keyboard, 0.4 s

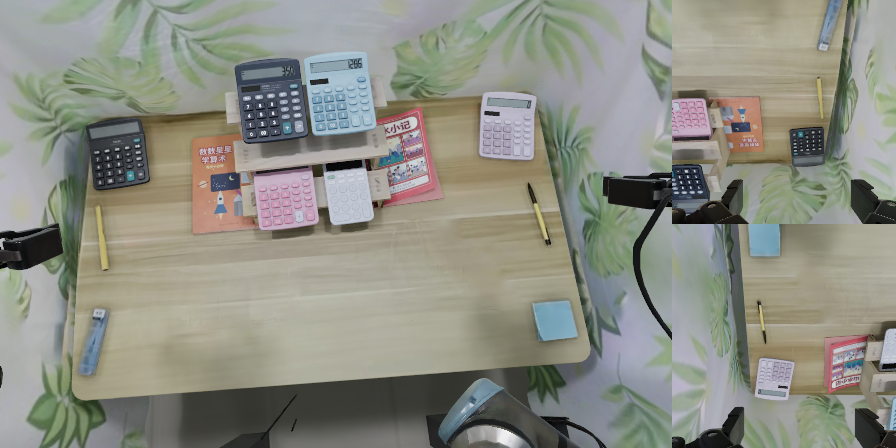R 365 509 221, -7 89 46, -100 -3 -9, 88. L -361 501 152, -6 86 50, -100 -2 -10, 87. Camera 922, 0 95 31, 100 0 0

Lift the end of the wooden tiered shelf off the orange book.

R> a63 f32 w64 k5 q1 j1
